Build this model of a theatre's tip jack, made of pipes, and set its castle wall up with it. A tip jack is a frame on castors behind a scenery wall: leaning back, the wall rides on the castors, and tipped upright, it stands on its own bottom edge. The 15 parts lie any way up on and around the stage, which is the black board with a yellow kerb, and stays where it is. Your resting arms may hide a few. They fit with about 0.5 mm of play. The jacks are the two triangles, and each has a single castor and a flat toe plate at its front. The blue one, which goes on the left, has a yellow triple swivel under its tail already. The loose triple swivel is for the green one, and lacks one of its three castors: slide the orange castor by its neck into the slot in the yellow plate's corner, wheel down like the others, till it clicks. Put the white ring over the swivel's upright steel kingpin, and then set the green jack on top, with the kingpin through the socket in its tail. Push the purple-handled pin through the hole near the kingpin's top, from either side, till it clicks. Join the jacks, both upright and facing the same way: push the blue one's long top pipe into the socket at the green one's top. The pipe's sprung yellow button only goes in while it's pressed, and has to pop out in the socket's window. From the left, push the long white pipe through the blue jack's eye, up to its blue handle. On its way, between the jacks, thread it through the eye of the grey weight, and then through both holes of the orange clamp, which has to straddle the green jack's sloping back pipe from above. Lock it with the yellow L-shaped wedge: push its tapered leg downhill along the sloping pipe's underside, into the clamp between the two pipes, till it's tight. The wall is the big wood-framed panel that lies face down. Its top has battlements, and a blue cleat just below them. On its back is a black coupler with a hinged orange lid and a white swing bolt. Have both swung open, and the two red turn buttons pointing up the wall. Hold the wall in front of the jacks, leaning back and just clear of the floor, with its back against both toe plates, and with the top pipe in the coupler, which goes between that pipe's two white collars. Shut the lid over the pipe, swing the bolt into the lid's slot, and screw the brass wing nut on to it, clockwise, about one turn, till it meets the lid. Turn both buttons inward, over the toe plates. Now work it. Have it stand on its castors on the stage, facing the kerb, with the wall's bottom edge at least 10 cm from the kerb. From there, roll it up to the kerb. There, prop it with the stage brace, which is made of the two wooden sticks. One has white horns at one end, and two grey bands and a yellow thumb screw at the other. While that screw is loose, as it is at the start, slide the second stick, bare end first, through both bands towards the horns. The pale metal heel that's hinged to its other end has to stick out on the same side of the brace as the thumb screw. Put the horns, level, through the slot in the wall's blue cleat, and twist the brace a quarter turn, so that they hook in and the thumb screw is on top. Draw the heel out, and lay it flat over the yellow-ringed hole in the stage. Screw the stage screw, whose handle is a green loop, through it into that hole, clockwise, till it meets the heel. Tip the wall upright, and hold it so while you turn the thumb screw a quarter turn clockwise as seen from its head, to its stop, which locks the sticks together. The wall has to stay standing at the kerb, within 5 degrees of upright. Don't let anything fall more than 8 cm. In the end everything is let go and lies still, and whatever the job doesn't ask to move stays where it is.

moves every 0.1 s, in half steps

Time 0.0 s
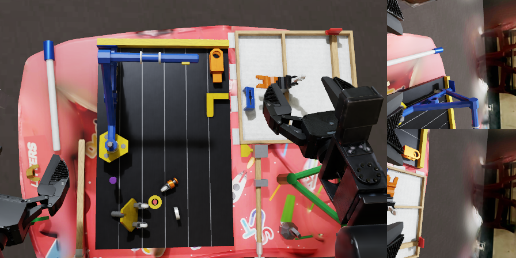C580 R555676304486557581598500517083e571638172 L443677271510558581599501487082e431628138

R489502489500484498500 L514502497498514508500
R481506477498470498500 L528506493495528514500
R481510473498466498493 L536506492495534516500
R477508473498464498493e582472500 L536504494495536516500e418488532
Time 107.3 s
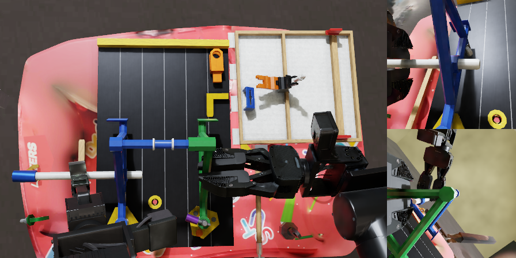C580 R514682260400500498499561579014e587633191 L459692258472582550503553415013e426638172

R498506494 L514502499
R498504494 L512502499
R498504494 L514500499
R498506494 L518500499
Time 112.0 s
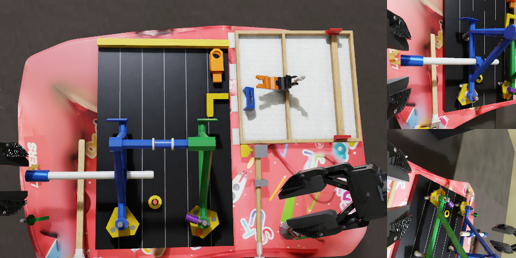C580 R553686244420556476466493594039e613615186 L439686256549587501504499400041e390617173

R535494478527482487500
R535492478529482489500
R535494478529482489500
R535496478529482489500
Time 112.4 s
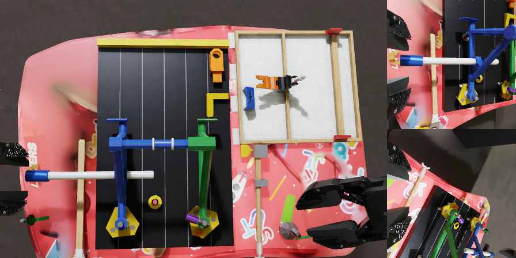C580 R561686240430569480453477585042e619608181 L439686256549587501504499400041e390617173

R535496478527482489500
R533498476527484487500e527458479
R527500481525486489500e523462479
R515498483516488493500
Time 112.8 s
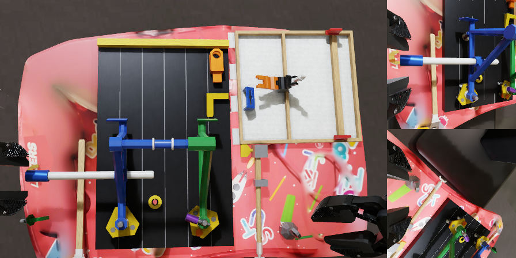C580 R569687235439578486442468575042e623601177 L439686256549587501504499400041e390617173

R503504490510492498500
R500510494508494498500
R496512496506496500500
R494510498504498500500
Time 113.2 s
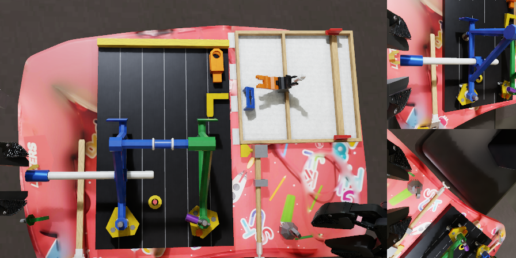C580 R570690234442580488438465570042e623601175 L439686256549587501504499400041e390617173

R496508500504498500500
R498508500506498500500
R498510498506498498500
R496504498
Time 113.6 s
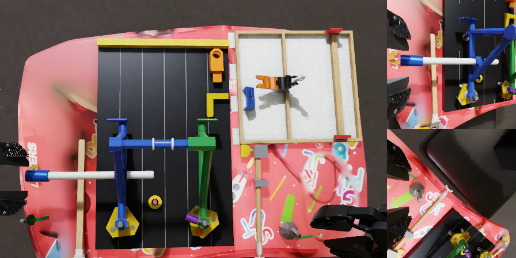C580 R570693233443582490436464568042e622602174 L439686256549587501504499400041e390617173

R494496502
R494496504
R494496502
R496496502
R496496502
R496496502
R496496502
R496496502
R496496502
R496498502
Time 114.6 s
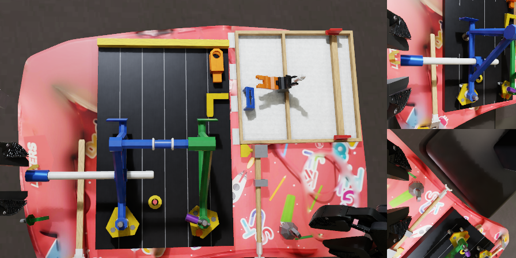C580 R570693233443582490436464568042e622603174 L439686256549587501504499400041e390617173

hold
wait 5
R488514499500496502500 L506516502502500498500
R478528497 L512530503502500496500
R484522497 L512524501
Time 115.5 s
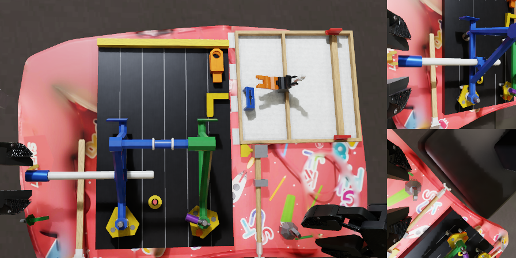C580 R567696233442581489436463567042e620606175 L440690257550586502504500400041e391618173

R488516499500498502500 L510518503
R488518501 L510518505500500498500
R486518499500498502500 L512520501
R490514499 L508516504
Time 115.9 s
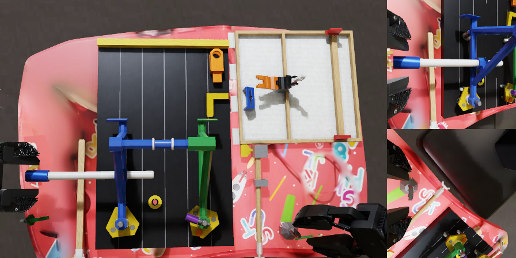C580 R564699233442581489435462566042e618609176 L442694257551586502503500400041e393620174

R494510498500498502500 L506510502500500498500
R494510498 L506508502
R494512498 L510510501
R492512498 L512512501
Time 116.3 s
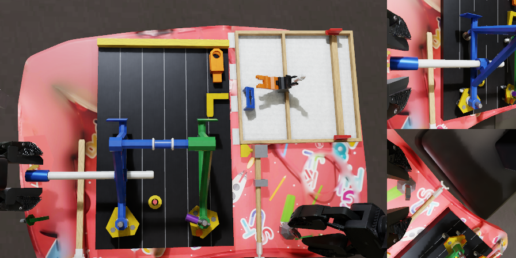C580 R562701233441580488435462565042e617610176 L443696258552586502504500400041e394621175

R494512498 L510512500
R498506498500500500467 L506508500500500500465
R500502498500500500467 L504504500500500500465
R500500500500500500475 L502500500500500498474
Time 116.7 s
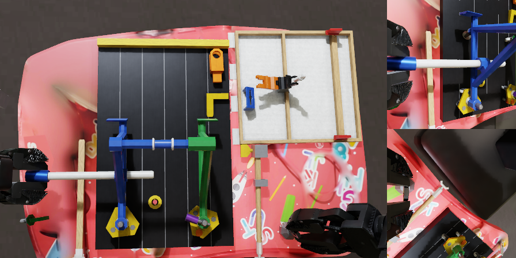C580 R562702233441580488435462565024e616611177 L444697258552586502503500400021e395621175

R500500500500500500486 L502500500500500498486
R500500498500500500486 L502500500500500500486
R500500498500500500486 L502500500500500500486
R502502500
R502500500
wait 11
R500470502500502500490 L500498500
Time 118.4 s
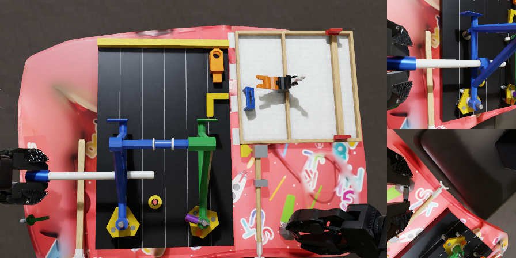C580 R562701232441580488435462566024e617610176 L444697258552585501503500400021e395621175

R500440502500506500490 L498496500500500502490
R500432500 L498496500
R498432496500506500490 L498496500500500504490
R498430498500510500490 L496494500
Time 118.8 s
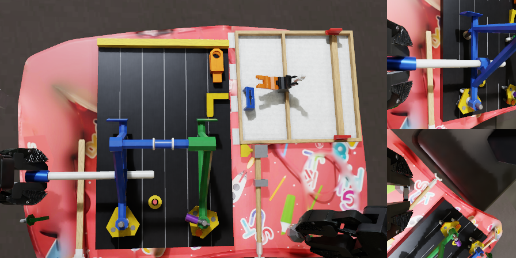C580 R562687233440580491439462569024e622602171 L444696257551586501504499400021e395621175

R498432498502510500490 L496496500500502504490
R500432498502510500490 L496498502
R500428498500510500490
R500430500500510498490
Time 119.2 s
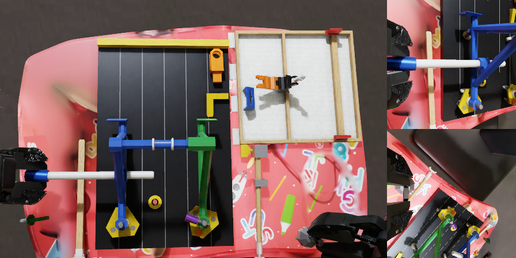C580 R562673233440580496444462574024e624594163 L444696258550587501503500400021e394621175

R492432502500512500490
R484430505500512500490
R484432507502510500490
R465446514502510500490
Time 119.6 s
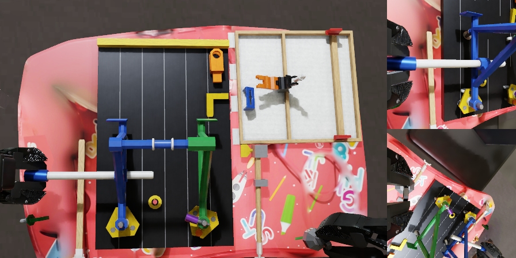C580 R559660234441580501451462578024e623593156 L444696258549587501503500400021e394621175

R449460521502512500490
R441464519502510502490
R437478519500510502490
R431490523500510502490
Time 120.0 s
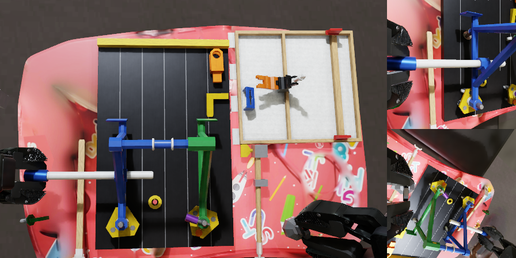C580 R548655239441580507458462582024e623594159 L444696258549587501503500400021e394621175

R429496522500508502490
R429496520500508500490e515500555
R429498522500510500490e513500565
R431498519500508502490
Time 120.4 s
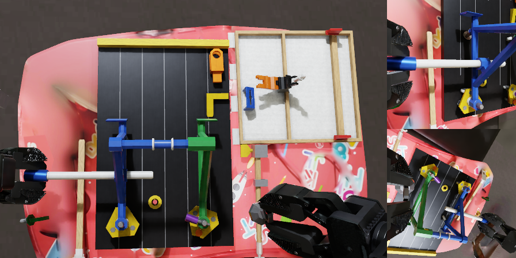C580 R534654245442580512465462586024e625596170 L444696258549587501503500400021e394621175

R429498518500508502490
R427498522500510500490
R427496520500508502490
R425496520500508504490
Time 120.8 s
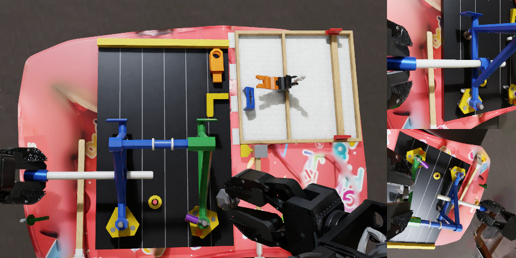C580 R521655250443581517472461588024e620606182 L444696258549587501503500400021e394621175

R425500520498510502490
R427500518498508502490
R433518515500508502490
R441540517498510500490
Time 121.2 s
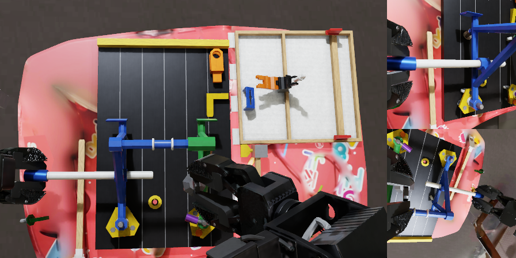C580 R508657255444580523480461590024e608619190 L443696258549587501503500400021e394621175

R446546511496508500490
R466556506498510500490
R482568503500512500490
R490574497496510500490
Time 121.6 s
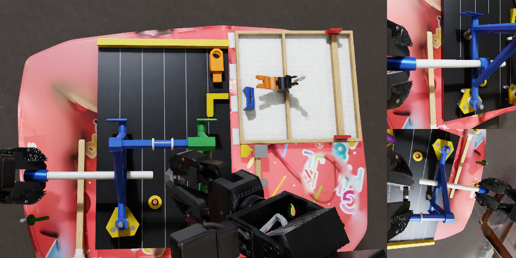C580 R502668258446580527487461591024e600625190 L443696258549587501503500400021e394621175

R492574496496510500490
R496574498498510500490
R496570494498508498490
R498546494498506498490
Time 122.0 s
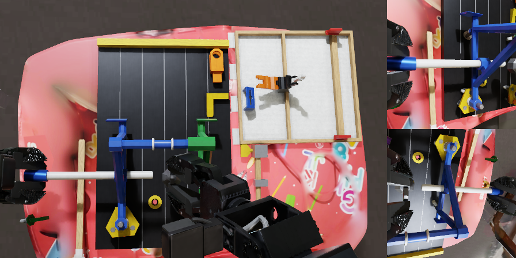C580 R501681258448580530494461592024e597628186 L443696258549587501503500400021e394621175

R490534500
R486532507500502500490
R488532505
R490524504
